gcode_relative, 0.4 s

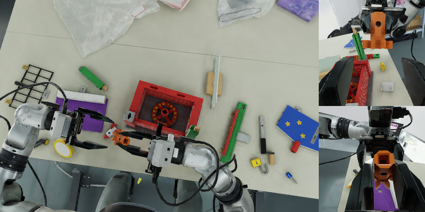R 201 74 238, 6 100 4, 97 -7 22, 18. L 210 118 215, -7 -100 -6, -98 8 -20, 52. Camera 141 -16 837, 24 4 -97, 17 -98 0

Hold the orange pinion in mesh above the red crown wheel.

T1 G91 G1 X0.5 Y0.0 Z-0.2 A0.0 B0.1 C0.0 S0.0
T2 G91 G1 X-0.1 Y0.9 Z0.2 A0.0 B0.0 C0.0 S51.2
